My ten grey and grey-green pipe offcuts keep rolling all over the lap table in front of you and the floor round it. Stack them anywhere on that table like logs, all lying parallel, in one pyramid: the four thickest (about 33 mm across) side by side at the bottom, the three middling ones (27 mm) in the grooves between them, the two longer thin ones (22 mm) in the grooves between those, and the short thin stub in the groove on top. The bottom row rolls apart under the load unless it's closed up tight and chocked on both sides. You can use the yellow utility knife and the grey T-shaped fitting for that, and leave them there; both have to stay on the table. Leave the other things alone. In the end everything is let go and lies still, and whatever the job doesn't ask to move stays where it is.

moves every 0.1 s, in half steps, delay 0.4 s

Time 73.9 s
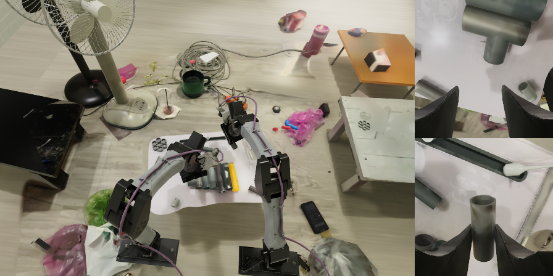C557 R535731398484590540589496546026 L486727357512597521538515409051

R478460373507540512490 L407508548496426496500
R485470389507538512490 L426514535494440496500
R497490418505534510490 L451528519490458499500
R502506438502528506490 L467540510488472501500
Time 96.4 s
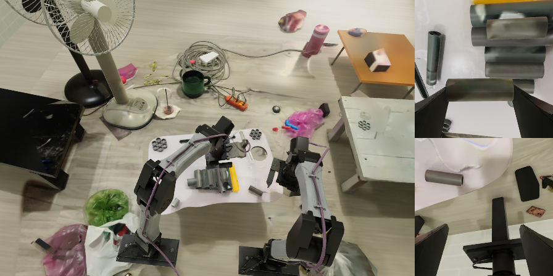C557 R580719335503599514592502461086 L518721368527595516506515401074

L500516474492496502490
L501514476494498502490
L499512476494500502490
L499512476494500502490
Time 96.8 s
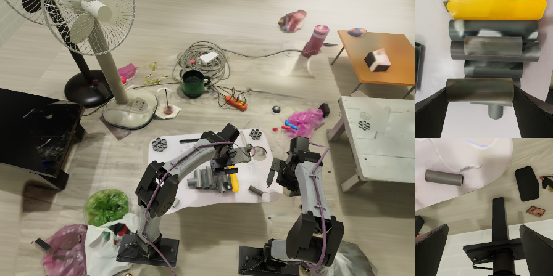C557 R580719335503599514592502461086 L522725362528595513513510401074

L499512478
L501506482
L501500490
L500498496
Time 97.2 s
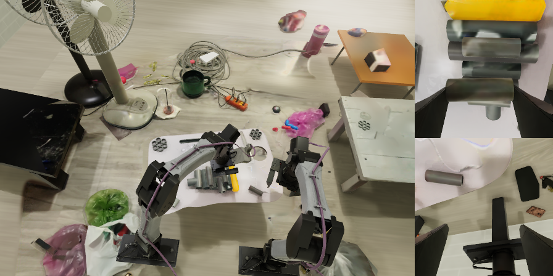C557 R580719335503599514592502461086 L522725361527595512514509401074

hold
hold
L500496500
L500496500
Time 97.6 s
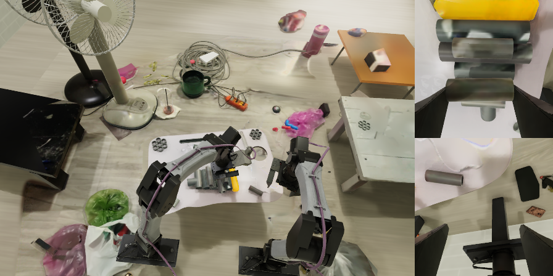C557 R580719335503599514592502461086 L522727359526596510513507401074

L500496500
L500496500
L500496500
L500496500
L500496500
L502512500498500504490
L502524500496500506490
L502532500495500508490
L500532502495500508490
L500528504494500506490
L500522504496500506490
L500518504
L500516504
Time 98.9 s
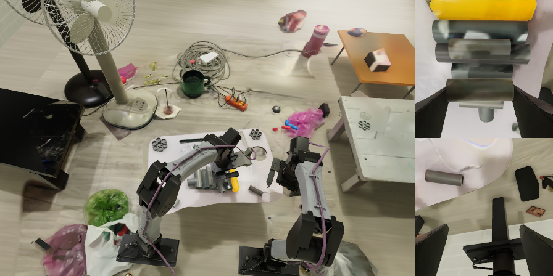C557 R580719335503599514592502461086 L523728358526596509513506401074

L500516504
L500522504
L502518506498500504490
L502514506
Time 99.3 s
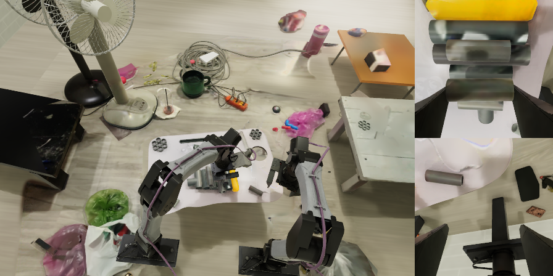C557 R580719335503599514592502461086 L522730358525597508513505401074

L504514508498500502490
L504512508500500502490
L504512508500500502490
L504510508
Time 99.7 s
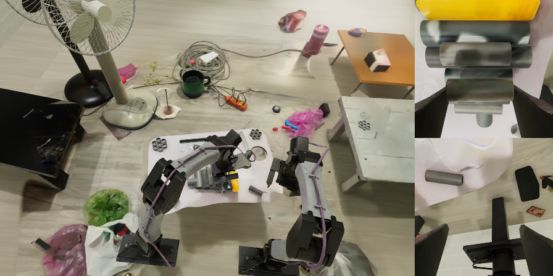C557 R580719335503599514592502461086 L522733358522597505513502401074

L504510508500500502490
L504506508
L507502510
L507496510
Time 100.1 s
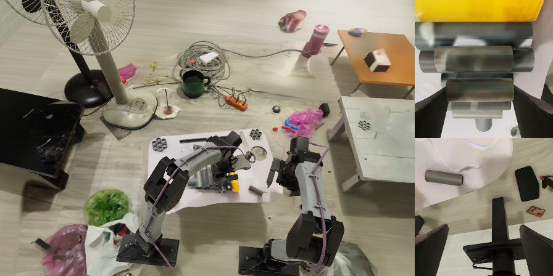C557 R580719335503599514592502461086 L522736358520598503513500401074

L505496510
L504496508
L504496508
L502498506
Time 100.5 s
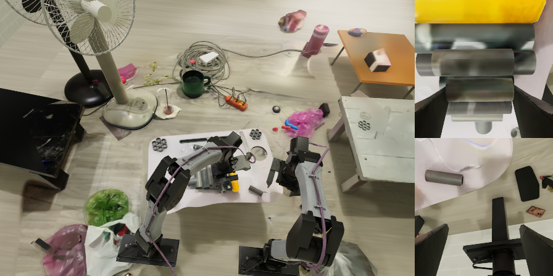C557 R580719335503599514592502461086 L522738358519598502513499401074

L502498504
hold
hold
hold
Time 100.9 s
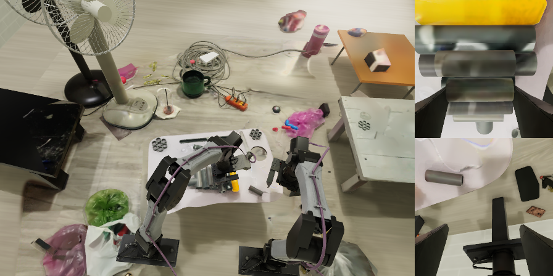C557 R580719335503599514592502461086 L522737358520598503513500401074

hold
L500500500500500500514
L500500500500500500514
L500500500500500500513
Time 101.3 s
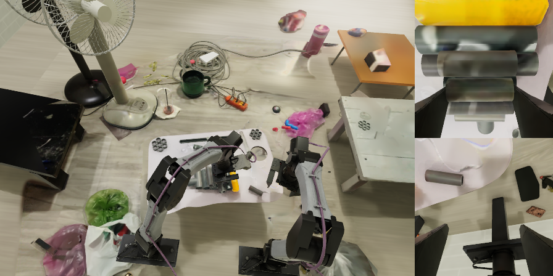C557 R580719335503599514592502461086 L522737359519598503513501401074

hold
hold
hold
L500484500504500496500
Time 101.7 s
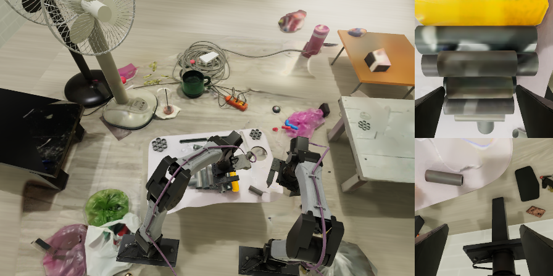C557 R580719335503599514592502461086 L523737359519598503513501401086

L500470500506500494500
L500440502511500489500
L500410502517500483500
L498398506517486481461
L493404508513474481461
L485434517501450486478
L479456523491432489500
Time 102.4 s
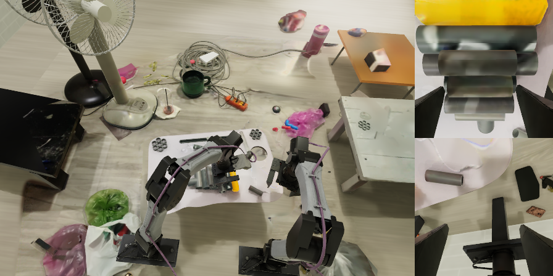C557 R580719335503599514592502461086 L523735359521598505513502401087

L470470538483408489500
L467482548479392489500
L465500552475382492500
L463510552471378492500
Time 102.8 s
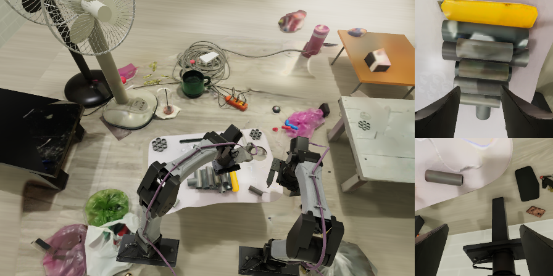C557 R580719335503599514592502461086 L524724360527595512526505403048

L463508554473376490500
L463504556475374490500
L465502556477374489500
L468506558477374489500
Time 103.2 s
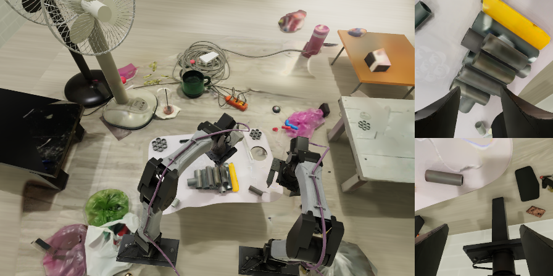C557 R580719335503599514592502461086 L519721368525595517570495428048

L466510560477374489500
L464514564479374489500
L462514566479372491500
L462514566481372491500
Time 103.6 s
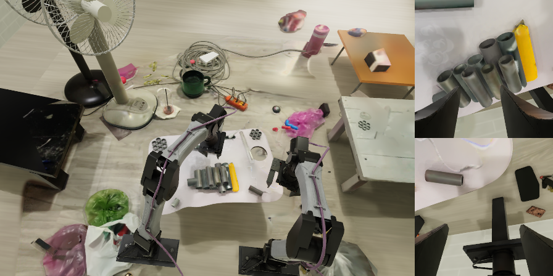C557 R580719335503599514592502461086 L514722376518597518597485482048

L464514564481374491500
L462514561483376491500
L465518552484390493500
L467524544486404495500
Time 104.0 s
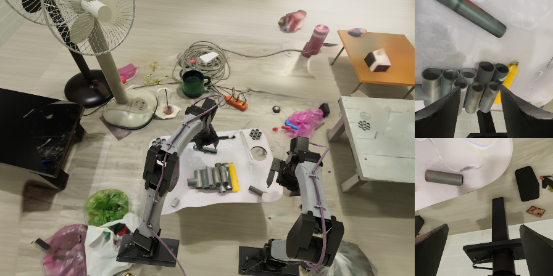C557 R580719335503599514592502461086 L509724385512598516588482544048

L472536532486430499500
L475544522486448503500
L477534511488468503500
L478520507494480502500
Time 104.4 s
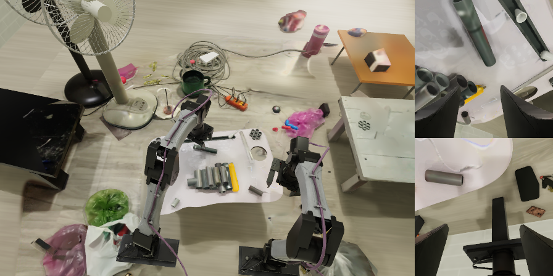C557 R580719335503599514592502461086 L506726392508599513550484585048

L478504505498488502500
L480500503498492502500
L480502501498492502500
L480502503498494502500
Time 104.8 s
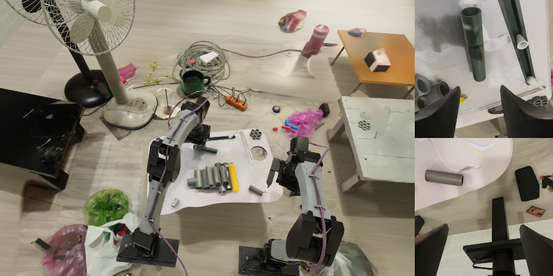C557 R580719335503599514592502461086 L505732395506599509528490595048

L482502501498496504500
L488502499
L494500498
hold
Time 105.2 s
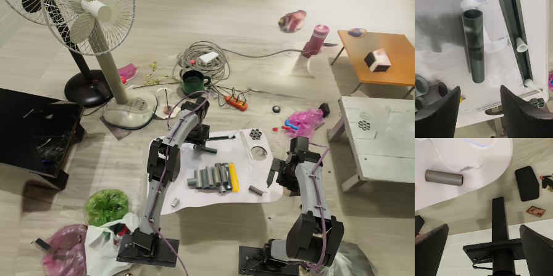C557 R580719335503599514592502461086 L504732395506599509525490596048

hold
hold
hold
L508518500498500500500
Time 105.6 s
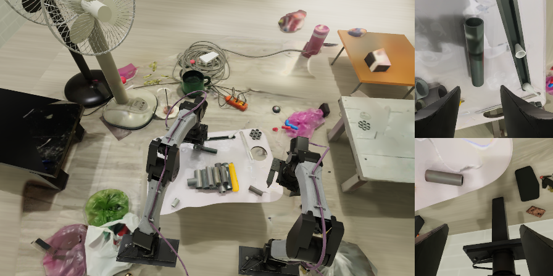C557 R580719335503599514592502461086 L503732396504600508524491597048

L516536501496500500500
L514536497
L514532497
L510518499
L510514499
L510514497
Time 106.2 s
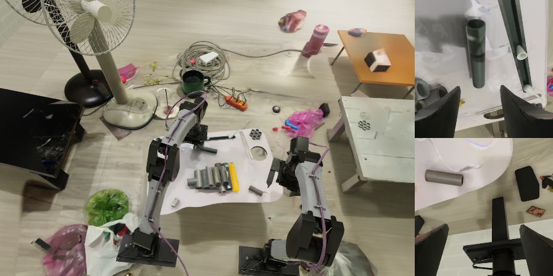C557 R580719335503599514592502461086 L502734395503600507524492597048

L510514497
L508512496
L508526494494502502500
L510536493494502502500
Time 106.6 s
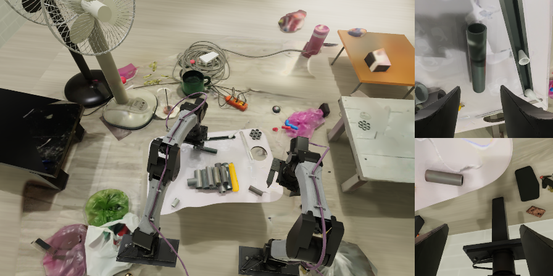C557 R580719335503599514592502461086 L503735396503600507523493597048

L508532496
L504524498496500502500
L502520496
L502522498496500502500
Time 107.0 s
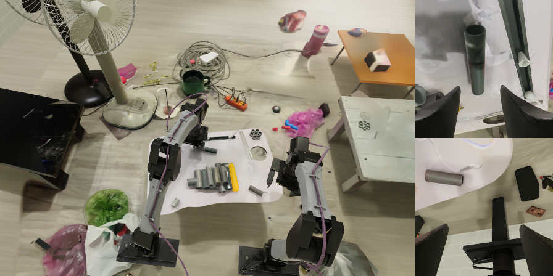C557 R580719335503599514592502461086 L503738396503600506523494597048

L502518498
L502514498496502502500
L502512498
L502512502
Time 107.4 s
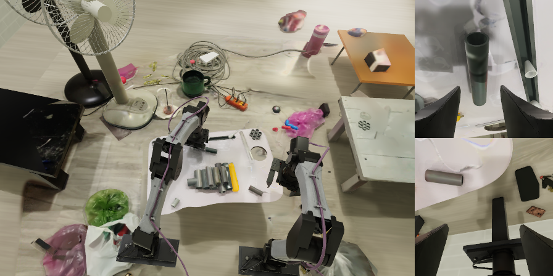C557 R580719335503599514592502461086 L504742396502600503523496597048

L504506502500502500500
hold
hold
L504496502
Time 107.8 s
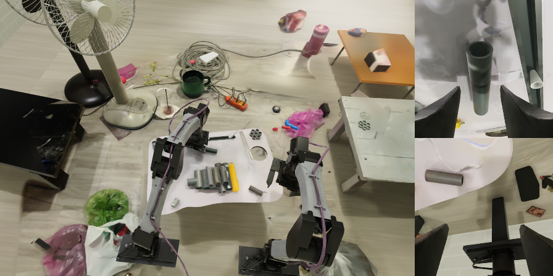C557 R580719335503599514592502461086 L504746395501600501523499597048

L504494502
L504494502
L502494502
L500494504
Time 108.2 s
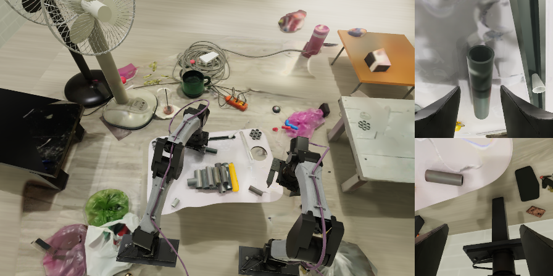C557 R580719335503599514592502461086 L503747395501600500523500597048

L500494504
L500494504
L500496502
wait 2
L500498502500500500460
L500498502500500500460
L500500500500500500472
L498504498498500500479
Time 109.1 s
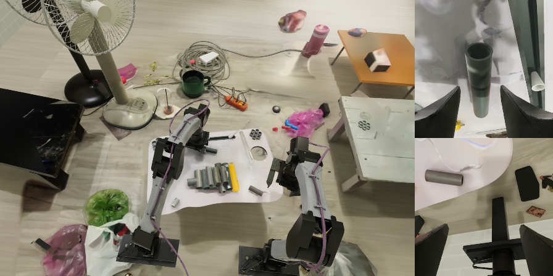C557 R580719335503599514592502461086 L504746395501600501524499597048

L498504496498500500479
L498504496498500500479
R487508511504502500500 L498490498500500500490
R475514520504506502500 L498474496502500500490
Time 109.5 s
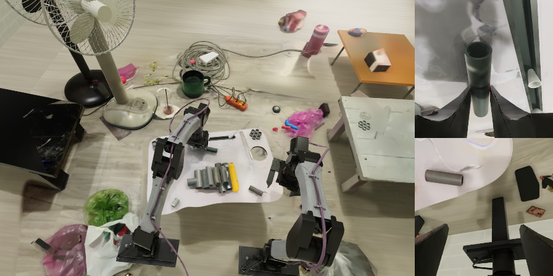C557 R580719335503599514592502461086 L504746396501600502524498597022

R454526535508510503500 L500446498510500497490
R432536542508514505500 L500416502516500495490
R428542539506516508500 L502394494520508493490
R436544532502518508500 L505380488522516493490
R451546521498518506500 L510396465518534497490
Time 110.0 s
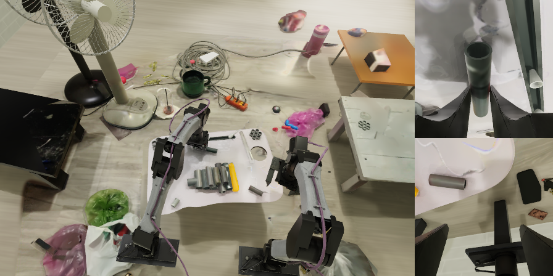C557 R578719337504598517592504460086 L504746395501600501524499597022

R463548514494516504500 L517422445512548501490
R478552505488512503500 L525434412510572505490
R488556501482508501500 L527434390510590505490
R492544497486504499500 L526432378512604507490
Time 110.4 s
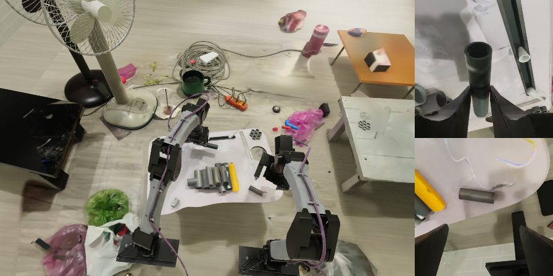C557 R568723344501597525589510456086 L504734395504600509528490596022

R494530496490502499500 L529432380514612505490
R494518498 L523444392514608505490
R496516500 L516458403514600505490
R496516500 L506476428510580503490
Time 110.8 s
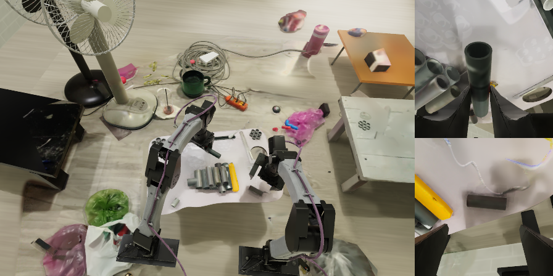C557 R565729346501598520587510451086 L509727382505600508560491579022

R496516500 L501486444508564503490
R496512500 L498506466502544502490
R500508498 L497518476498530504490
R500504498 L497510486500518502490
